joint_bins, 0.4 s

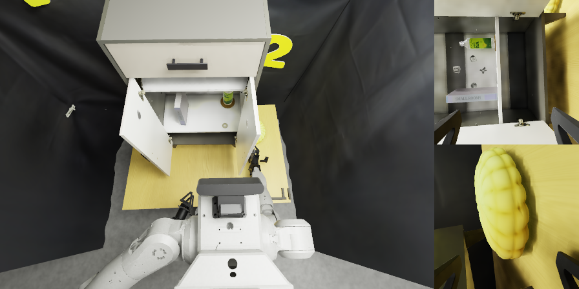R joints 3 -3 4 55 -97 4 18, 559 -241 65, 94 -6 -34, -34 3 -94, 89. L joints -53 50 -24 -116 -67 18 -37, 202 189 320, 90 -43 -10, -9 4 -100, 86. Camera 60 31 1607, 33 0 -94, -2 -100 -1

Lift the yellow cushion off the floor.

122 129 128 120 127 129 128 254 128 128 128 128 127 128 128 244
